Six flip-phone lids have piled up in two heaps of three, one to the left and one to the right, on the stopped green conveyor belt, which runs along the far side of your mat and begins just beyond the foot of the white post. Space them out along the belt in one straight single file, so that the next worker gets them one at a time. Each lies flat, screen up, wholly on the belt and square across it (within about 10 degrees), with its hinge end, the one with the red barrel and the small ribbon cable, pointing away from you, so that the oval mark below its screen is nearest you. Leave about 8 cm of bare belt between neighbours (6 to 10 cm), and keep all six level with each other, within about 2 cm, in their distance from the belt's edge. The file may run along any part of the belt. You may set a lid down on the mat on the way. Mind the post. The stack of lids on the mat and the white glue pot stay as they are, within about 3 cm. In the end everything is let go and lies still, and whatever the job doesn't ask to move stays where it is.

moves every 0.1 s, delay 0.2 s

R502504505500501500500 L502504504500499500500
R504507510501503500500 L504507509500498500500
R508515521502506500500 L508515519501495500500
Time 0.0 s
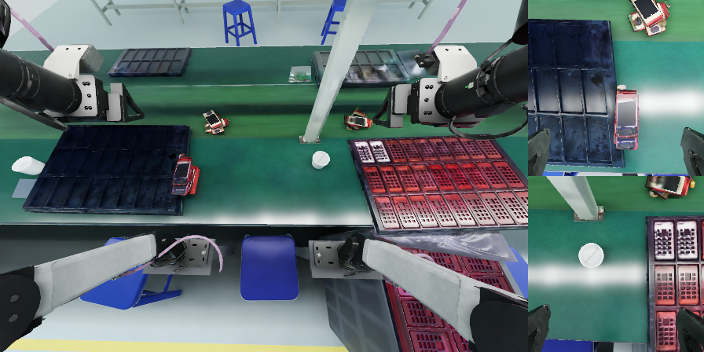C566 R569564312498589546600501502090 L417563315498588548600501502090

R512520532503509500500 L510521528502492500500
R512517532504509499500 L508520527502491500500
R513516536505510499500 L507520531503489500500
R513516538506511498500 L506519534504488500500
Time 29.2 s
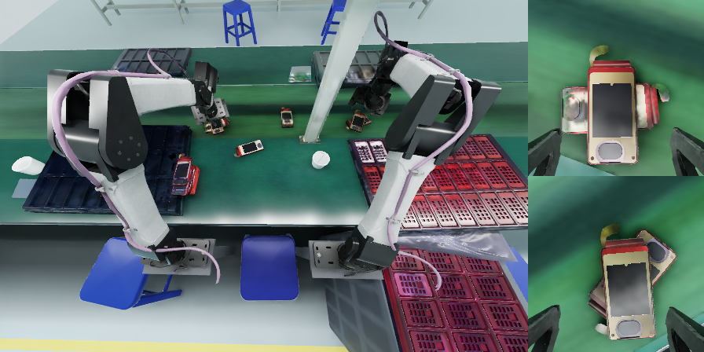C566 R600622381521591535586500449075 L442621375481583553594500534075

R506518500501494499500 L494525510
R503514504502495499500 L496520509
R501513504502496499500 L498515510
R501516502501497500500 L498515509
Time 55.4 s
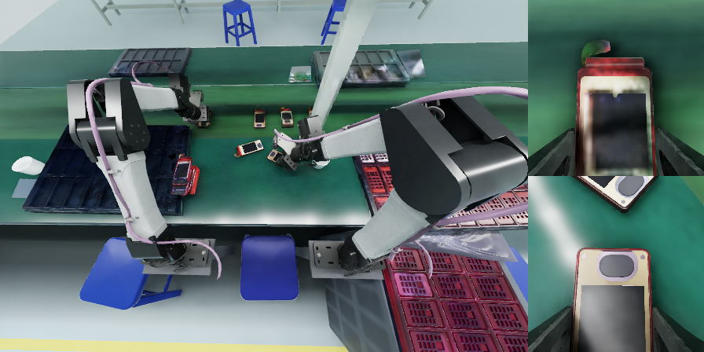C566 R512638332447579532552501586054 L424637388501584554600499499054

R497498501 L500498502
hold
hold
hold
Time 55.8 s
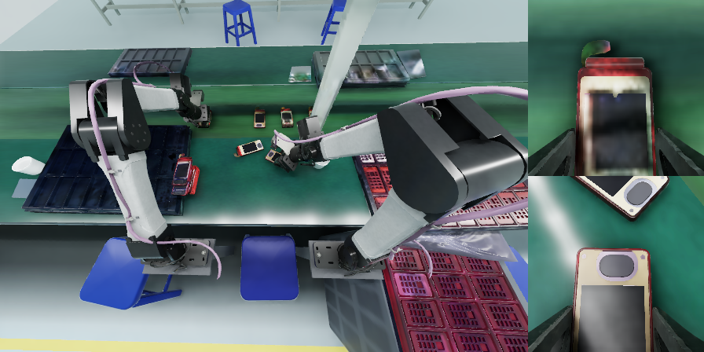C566 R510637332444577531550501587054 L424637389501583556600499500054

hold
R501500501500501500518 L500499500500500500518
R501500501500501500518 L500499500500500500518
R501500501500501500514 L500499500500500500514
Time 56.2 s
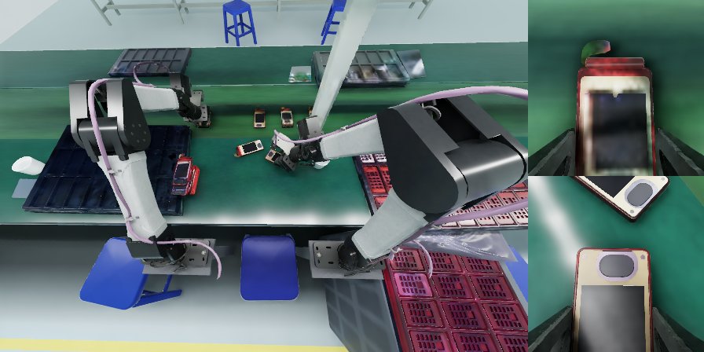C566 R510637332444577531550501587057 L424637389501583556600499500057

hold
hold
hold
R501495500 L500497500
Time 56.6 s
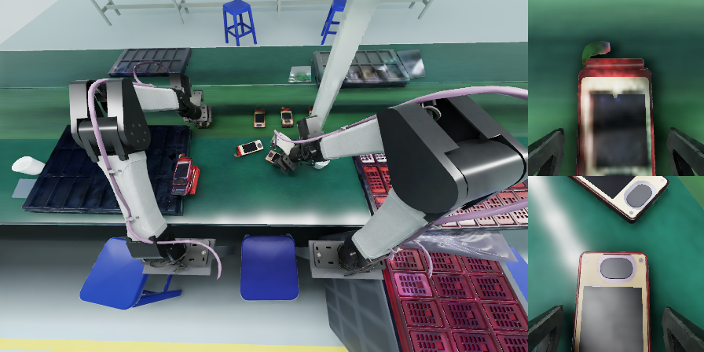C566 R510637332444577531550501587070 L424637389501583556600499500070

R501490500 L500494501
R501475500500499499500 L500491500
R500460500 L500488500
R500458502501498500500 L500489499
R492457507501494500500 L500485499
R485464507499491499500 L500480500
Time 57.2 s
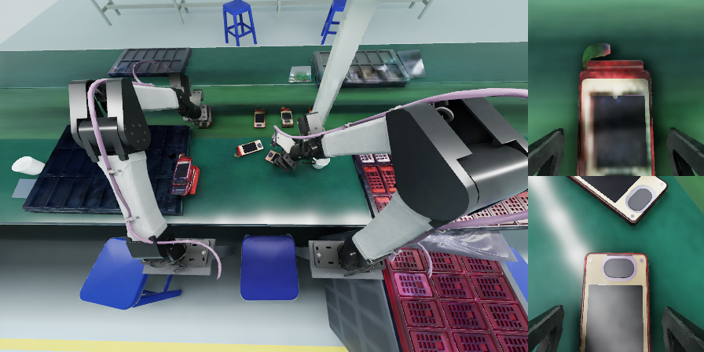C566 R510632332444577530549502587070 L424636389501583555600499500070

R481465506497488498500 L500476501
R474474506496483497507 L500470501
R470486505494478496507 L500466500
R472501502493475495500 L500463499
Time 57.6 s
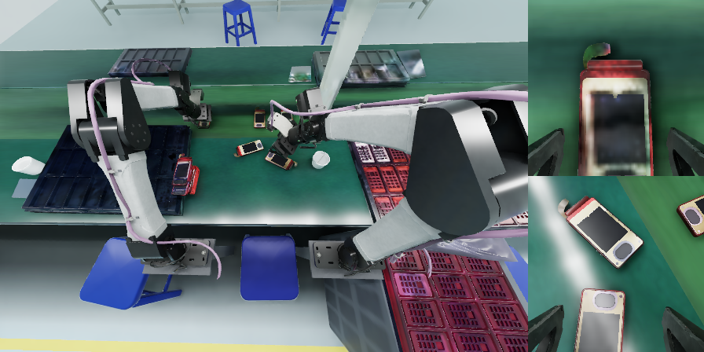C566 R504616340441575529541497591073 L424635389501584554600499500070

R476508497493473494500 L500459499
R481510494494472495500 L500459498503500500500
R482509493495471495500 L500461497503500500500
R484509492495471496500 L500465495503500500505
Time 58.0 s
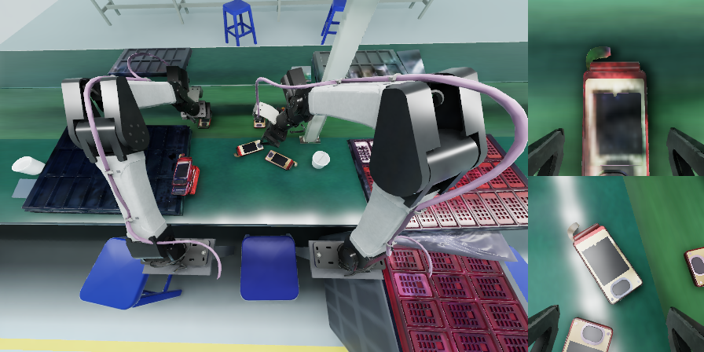C566 R495616345439578515522498598076 L424631388501585553600499500070

R486509490495473496500 L500469494503500500505
R492508486495479497500 L500473494
R494507484495482497500 L500477493
R495506485495483497500 L500482492
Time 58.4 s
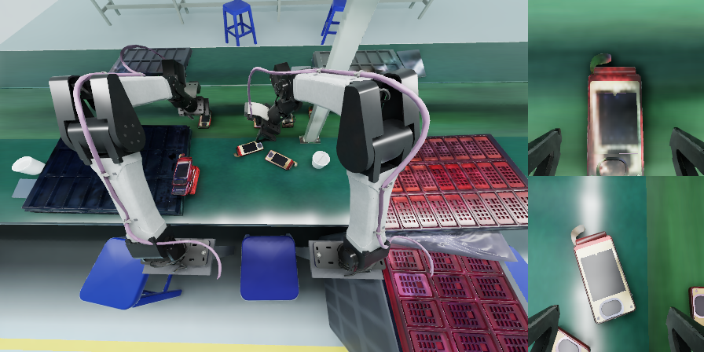C566 R489619349440580500497497600076 L424626388501584554600499500075

R494504489495485498500 L500485492
R494505489495486498500 L500485492
R496506487494487498500 L500484491
R497505487494489498500 L500484492
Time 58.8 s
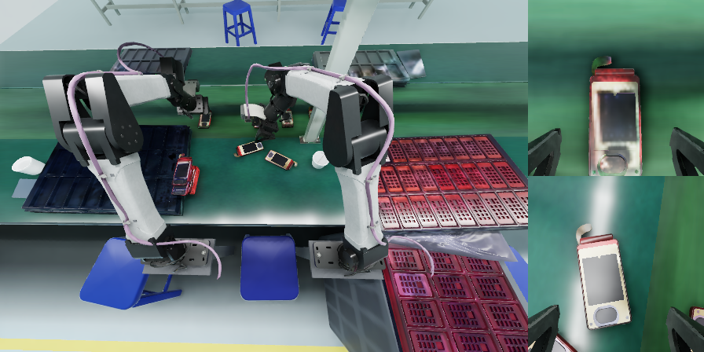C566 R487620350442581492482496598076 L424625388501584555600499500075

R497505486494489498500 L500483493
R497504486494490498500 L499483495
R498503486494491498500 L499484495
R499503486494493498500 L499484495
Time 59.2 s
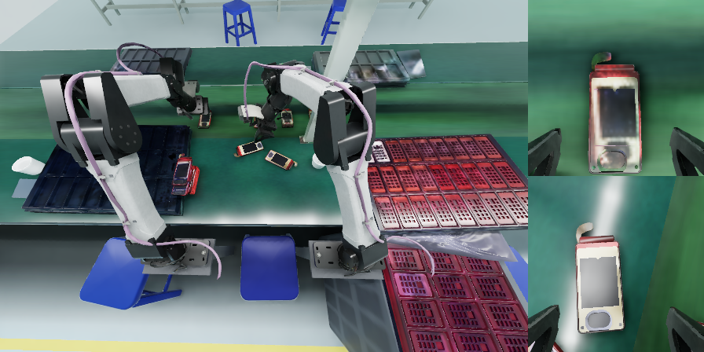C566 R485622351444582487472496596076 L424625387501584554600499500075

R501502485494495498500 L499484495
R502502486494497499500 L499485497
R501501487494498499500 L499491498
R501501488495498499500 L499499498
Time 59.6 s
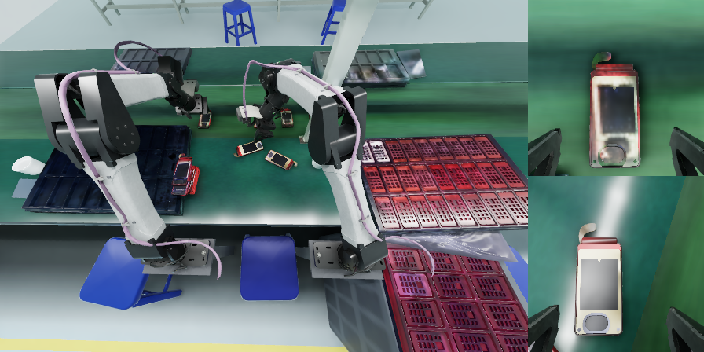C566 R484622351445582484468497595076 L424622386501583555600499500075

R500501490496498499500 L499505497
R500501493497499500500 L499505498
R499501496 L499504499
L500502500
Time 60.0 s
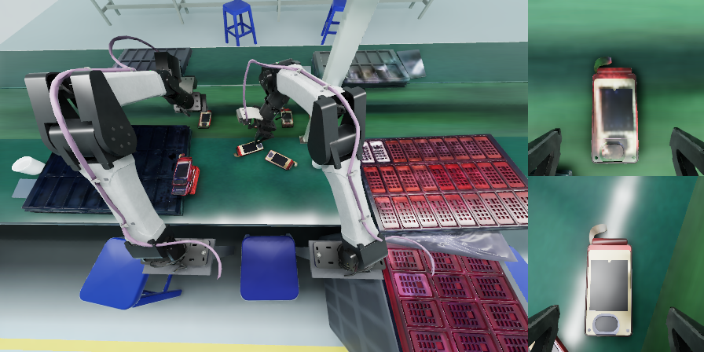C566 R485622349447582481466500594076 L424620386501583556600499500075

L500502501
L500502501
L500502500
L500502500
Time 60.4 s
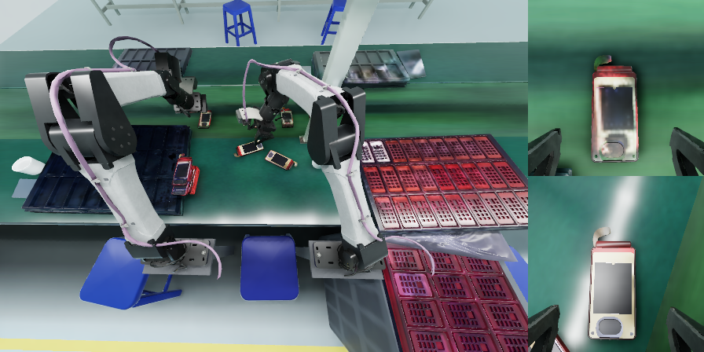C566 R484622348446582479466501594076 L424620385501583556600499500075

L500502500
hold
L500502500
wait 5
R499504499
R497508498
R493517497
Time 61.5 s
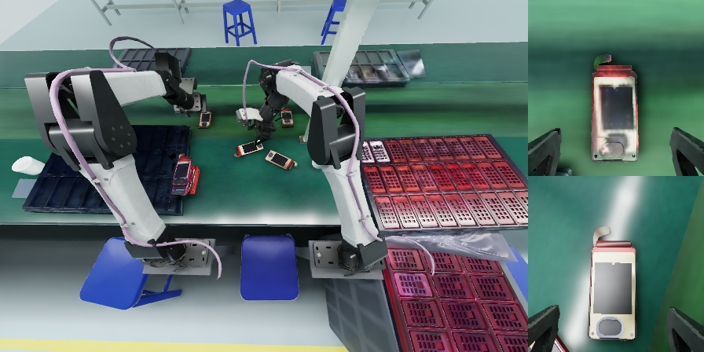C566 R484623348446582479466501594076 L424620385501583556600499500075

R489518498
R488519498
R490511501
R493509504
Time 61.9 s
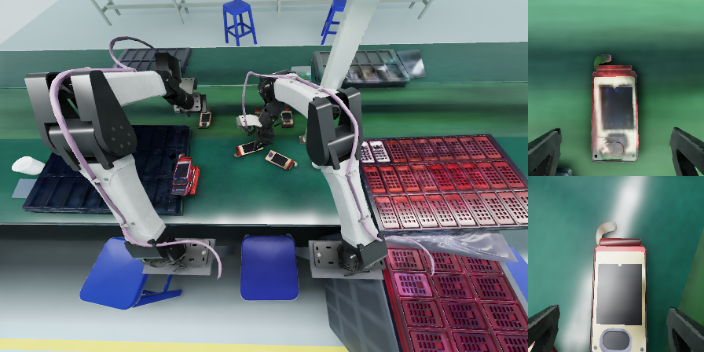C566 R483629345447582477465503594076 L424620385501583556600499500075

R495507505
R497510503
R497511501
R496510501
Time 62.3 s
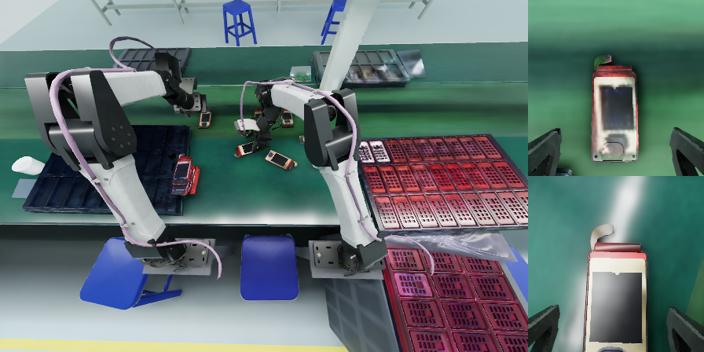C566 R481633345447582479465501594076 L424620385501583556600499500075

R497508501
R497509501
R498509501
R499509501
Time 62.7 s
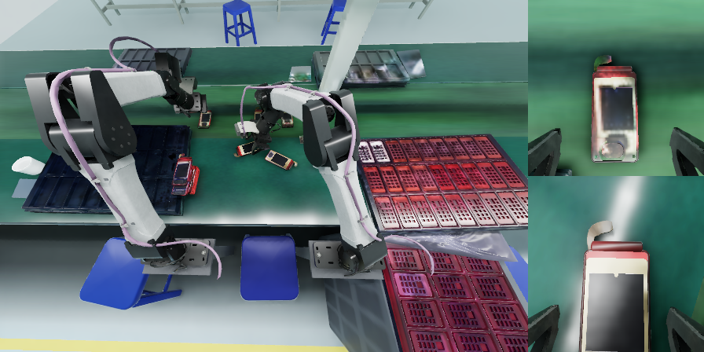C566 R481635345446582479465501594076 L424620385501583556600499500075

R499507500
R499505500
R499503500
R499502500
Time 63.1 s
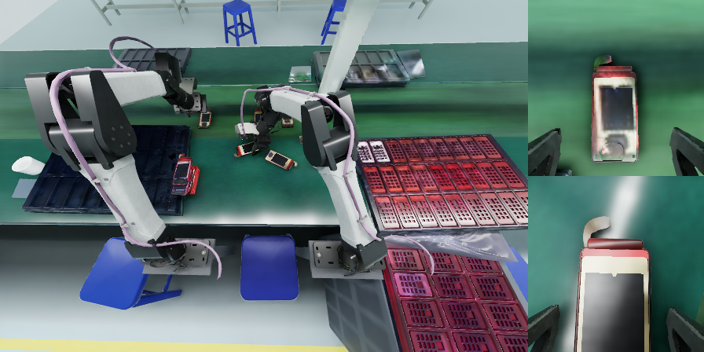C566 R481637346446582480465500594076 L424620385501583556600499500075

R500502499
R500502499
R500502499
hold
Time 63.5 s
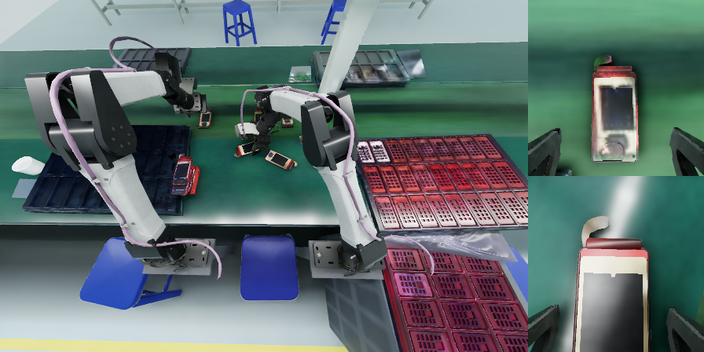C566 R481638346446582480465500594076 L424620385501583556600499500075

hold
hold
hold
hold
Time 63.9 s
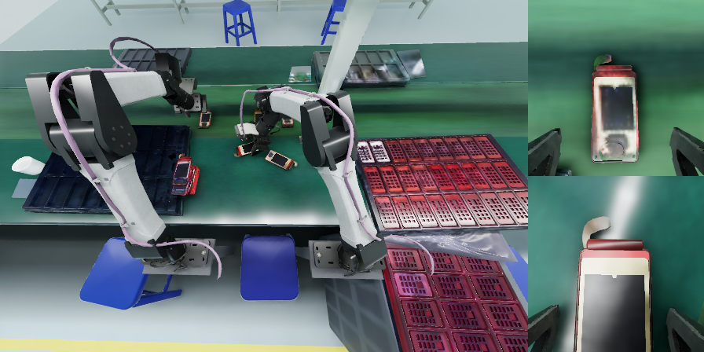C566 R480638345446582480466501594076 L424620385501583556600499500075

R500500501500499500462
R500500501500499499462
R500499501500499500479
R500499501500499500485
R500499500501499500485
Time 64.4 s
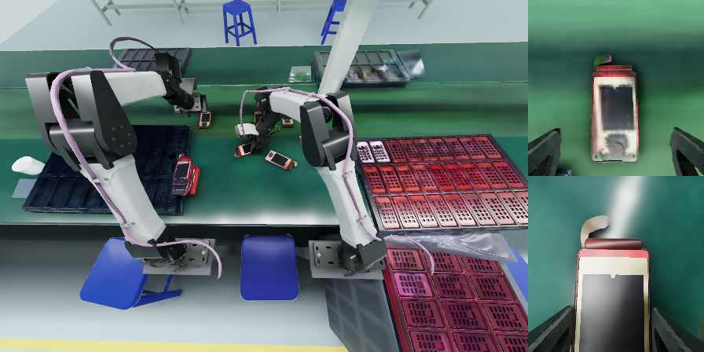C566 R480638345446582479466502594054 L424620385501583556600499500075

R501499500501500500485
R500493500 L504500498500503500500
R500487500 L508500496500506500500
R504473497501504500490 L512500493500509500500
R507459494501508500490 L516496492501511500500
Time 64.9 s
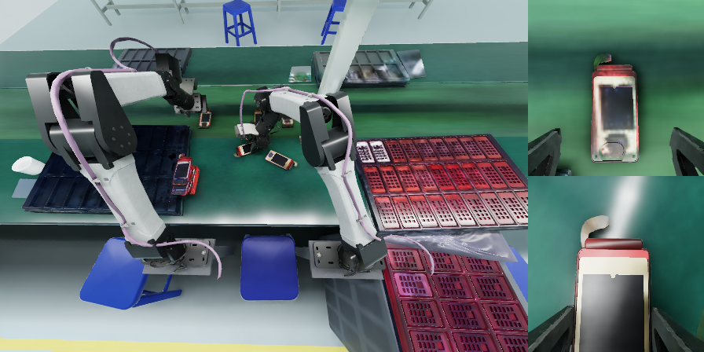C566 R480638345446582479466502594054 L424621385501583555600499500075

R507457494501509500490 L516491495502510500500
R513454492503511501490 L519485496504512499500
R520457488505513502490 L521479497505513499500
R528463480504515501490 L523478495505515499500
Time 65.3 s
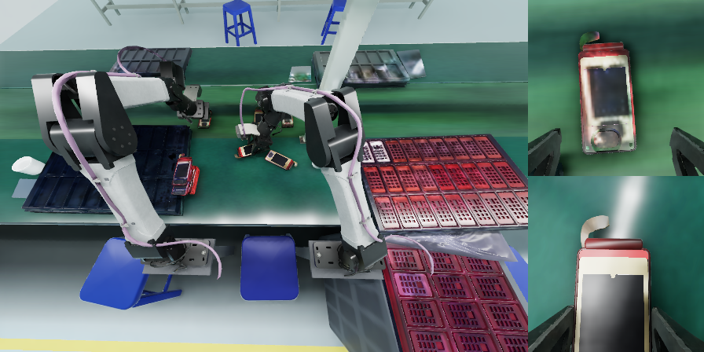C566 R482633341446582479471505596054 L427626381504586551600500492075

R522468491506513501490 L520474498506512499500
R523469497508513502490 L521472497507513499500
R525473495509514502490 L522472496507514499500
R531475485507515502490 L525474494506516498500
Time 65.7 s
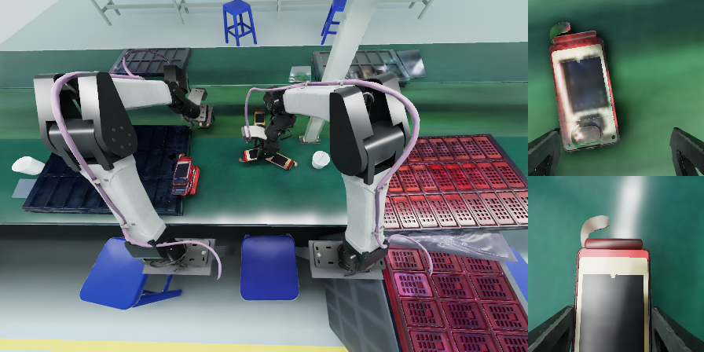C566 R489627332446582482480508598054 L430628379509586550598499483075

R524475491507512502490 L522474496506514498500
R524474497508513502490 L523475495506515498500
R528476496508514502490 L524475493505516498500
R537479488506516501490 L526475492505517498500
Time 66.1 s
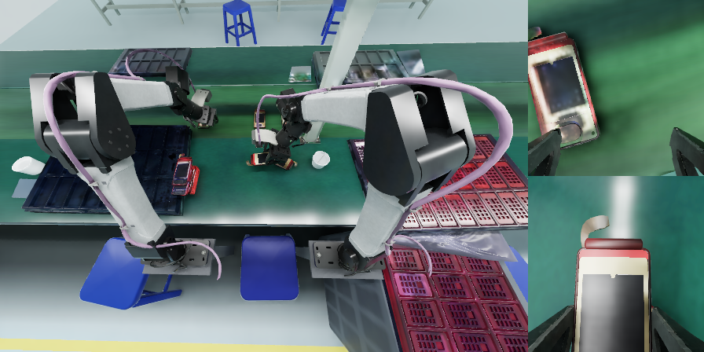C566 R499623325445583490492507599054 L436627376516586549595499470075

R530480493506513501490 L523475494505514498500
R530480499507513502490 L523477491505515498500
R533483499507514501490 L524478489504515498500
R542486494505516501490 L525478488504517498500
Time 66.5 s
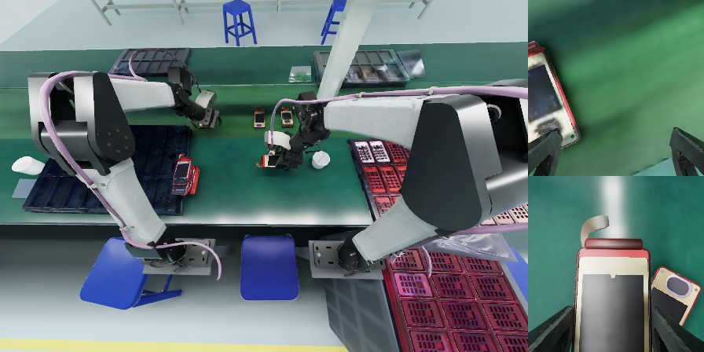C566 R508620319444583496503507600054 L440626374522585548592499460075

R534485497505513501490 L523477491504514498500
R533486501506512501490 L523477490504515498500
R536489501505513500490 L524478488503515498500
R544491498504515500490 L526479486503517498500
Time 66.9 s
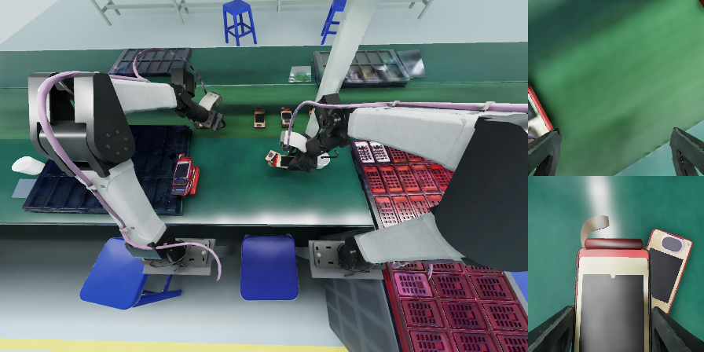C566 R519618317444583505516505599054 L445626372528585545586499449075

R536490500505512500490 L522479487503514498500
R535490500505511500490 L523479486503515497500
R537492500504510500490 L523479486503515497500
R543493498504512500490 L526479485503517497500
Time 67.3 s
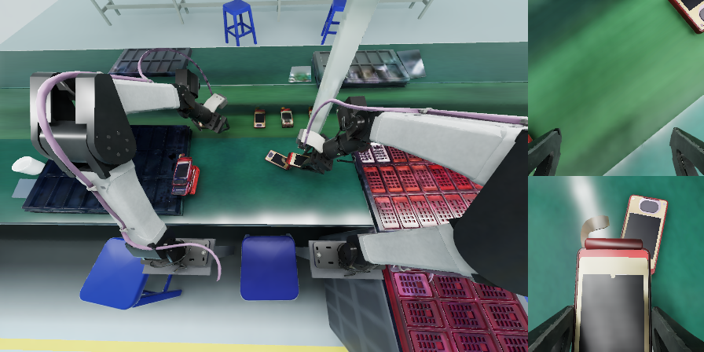C566 R531617317445583514531505595054 L450626369533585541579499439075

R535492499504509500490 L523479487502515497500
R532492497504508500490 L523479486502515497500
R534491498504509500490 L523479486502515497500
R541492498504511500490 L526479486503517497500
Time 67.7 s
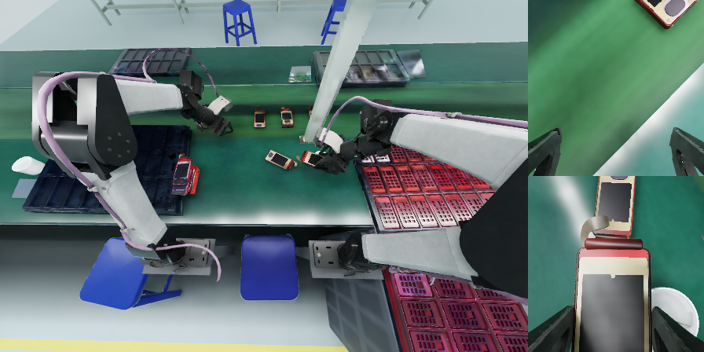C566 R544617318448583521544505590054 L455626366538585537571498430075

R533491499505509500490 L523478488503515497500
R531491501505509500490 L524478488503515497500
R533491503505510500490 L523477487503515496500
R540491505505512500490 L526477487503517496500
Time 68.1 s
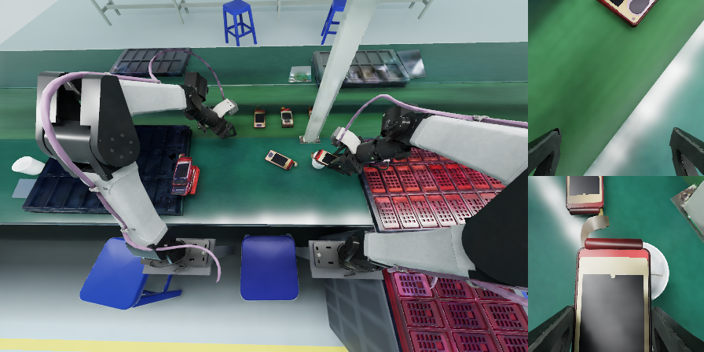C566 R557617318452583528555504583054 L461627362543585530561498421075

R533491506505510500490 L522477489503514496500
R531493515504511500490 L524477489503515496500
R531494522504512500490 L526477489503516496500
R535495526504515500490 L527477488503518496500
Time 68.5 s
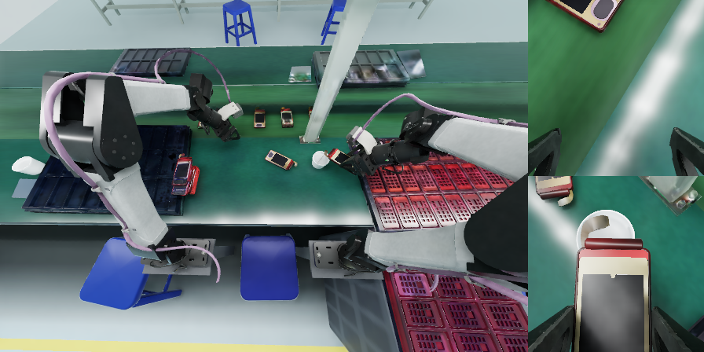C566 R568617318456583534565504576054 L465627359546585525552497415075

R535496534505518499490 L529478486502519496500
R530496541505519499490 L528481485501519496500
R528496547504520498490 L528485483500518496500
R523495536504516497490 L521488486500514496500
